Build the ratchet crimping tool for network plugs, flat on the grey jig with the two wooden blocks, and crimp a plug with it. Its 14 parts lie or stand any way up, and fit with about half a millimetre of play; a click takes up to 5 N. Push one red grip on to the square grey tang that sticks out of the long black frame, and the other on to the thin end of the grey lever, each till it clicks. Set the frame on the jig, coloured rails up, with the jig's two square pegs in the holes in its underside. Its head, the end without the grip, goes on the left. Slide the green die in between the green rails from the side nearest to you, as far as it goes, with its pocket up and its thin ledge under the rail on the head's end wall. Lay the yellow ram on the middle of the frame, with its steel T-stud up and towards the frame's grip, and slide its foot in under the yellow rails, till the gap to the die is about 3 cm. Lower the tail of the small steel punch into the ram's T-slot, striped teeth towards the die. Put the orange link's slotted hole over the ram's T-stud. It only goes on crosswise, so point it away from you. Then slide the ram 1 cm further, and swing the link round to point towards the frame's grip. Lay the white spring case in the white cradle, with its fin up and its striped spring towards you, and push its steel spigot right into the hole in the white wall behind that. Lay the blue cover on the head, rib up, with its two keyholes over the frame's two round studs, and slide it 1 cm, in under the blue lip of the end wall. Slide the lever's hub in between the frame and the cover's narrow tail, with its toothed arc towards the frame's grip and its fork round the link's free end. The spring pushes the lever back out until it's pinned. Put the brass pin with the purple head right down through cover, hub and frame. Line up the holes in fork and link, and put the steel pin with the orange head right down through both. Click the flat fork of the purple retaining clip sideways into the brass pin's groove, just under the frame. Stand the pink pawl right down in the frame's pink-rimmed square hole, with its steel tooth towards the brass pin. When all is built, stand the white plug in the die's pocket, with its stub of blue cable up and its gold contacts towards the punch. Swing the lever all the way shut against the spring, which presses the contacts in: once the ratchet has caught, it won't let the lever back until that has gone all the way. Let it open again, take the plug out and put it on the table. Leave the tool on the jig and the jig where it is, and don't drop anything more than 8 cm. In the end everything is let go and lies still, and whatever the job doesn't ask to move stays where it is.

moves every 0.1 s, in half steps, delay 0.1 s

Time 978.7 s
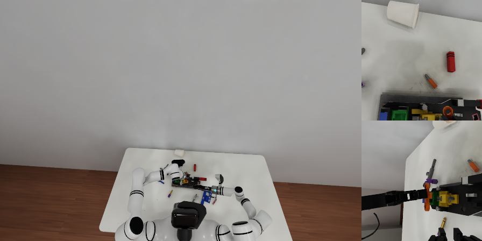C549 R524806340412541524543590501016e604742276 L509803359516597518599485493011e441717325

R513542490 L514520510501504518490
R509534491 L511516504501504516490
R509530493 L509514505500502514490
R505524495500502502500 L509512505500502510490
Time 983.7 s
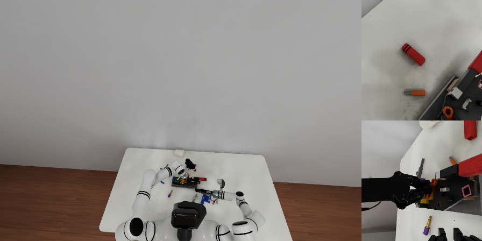C549 R528816338412540527542591500016e598746277 L513817360515598509553500415011e453720324

L505500493500534500490
L503500493498534500490
L503502491498534500490
L503502491500534500490
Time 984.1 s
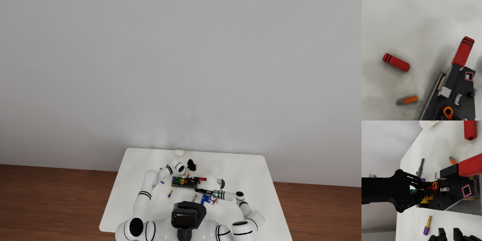C549 R528816338412540527542591500016e598746277 L513817359516599505529500404011e455720323

L501500492500534500490
L501500492500536500490
L501502492500534502490
L501502492500530502490
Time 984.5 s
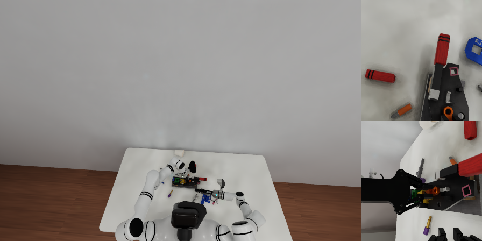C549 R528816338412540527542591500016e598746277 L514817357517598501503500400011e460720322

L501500494500526502490
L501500496500520500490
L502502498500510500490
Le514494498
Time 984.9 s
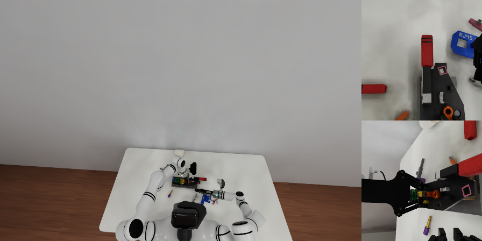C549 R528816338412540527542591500016e598746277 L514817356517599498488500401011e465719321

hold
hold
hold
hold
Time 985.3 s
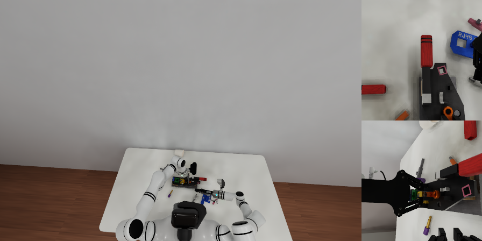C549 R528816338412540527542591500016e598746277 L514817356517599498488500401011e466719321

L500500500500500500514
L500500500500500500509
L500490500500500500507
L500478500
L498462502
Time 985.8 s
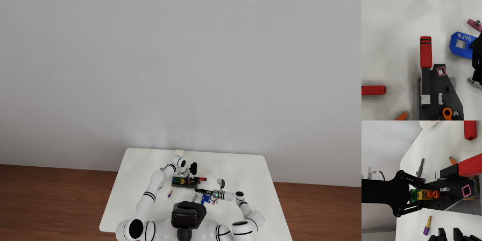C549 R528816338412540527542591500016e598746277 L514814355517599498488500401020e463717322

L495452505
L495468507
L493488507
hold
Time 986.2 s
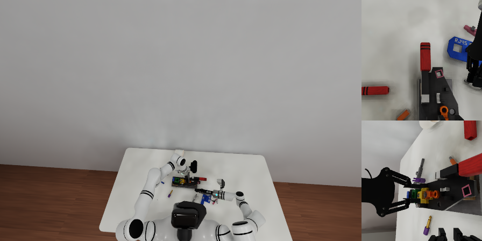C549 R528816338412540527542591500016e599746275 L514809356517599498488500401020e459715324

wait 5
R503506483493506493500 L497496494495488493500
R507512465488512486500 L496494490490478485500
R516518447487516480500 L491494491487472482500
R521522444484520476500 L491494491487470480500
